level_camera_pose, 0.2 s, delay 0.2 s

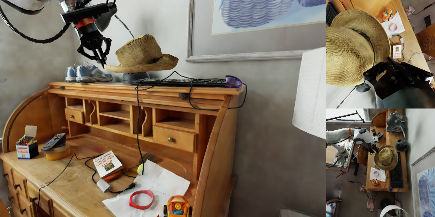R -226 -41 635, 33 92 22, -83 39 -40, 6. Camera 464, 0 20 98, 100 0 0
R444490409533592522417539460006

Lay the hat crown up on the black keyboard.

R461487426540589520420545461000
